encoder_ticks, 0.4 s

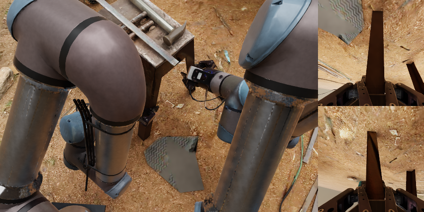R joints 78 -45 134 -219 -49 -49, 565 -66 -233, 62 54 -57, -73 66 -16, 39. L joints 55 -41 151 -253 -101 2, 413 62 -223, 51 -62 -60, 71 69 -10, 40. Camera 80 3 529, 40 4 -92, 5 -100 -2
2934,1532,3576,-441,1488,1491,39,2669,1587,3771,-830,894,2074,40

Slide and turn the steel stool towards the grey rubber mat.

2905,1513,3557,-376,1527,1427,0,2585,1588,3775,-856,991,2001,0
